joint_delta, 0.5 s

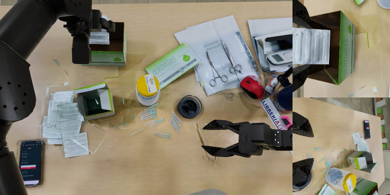R joints 64 -88 -42 -137 -46 14 36, 285 -133 179, 7 76 -64, 100 -9 0, 49. L joints 68 160 39 -49 -23 -49 -23, 638 234 176, 30 0 -95, -1 100 -1, 80. Camera 207 46 967, 24 1 -97, 4 -100 0

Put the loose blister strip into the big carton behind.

R500500500500500500500501 L630541477576464570566482
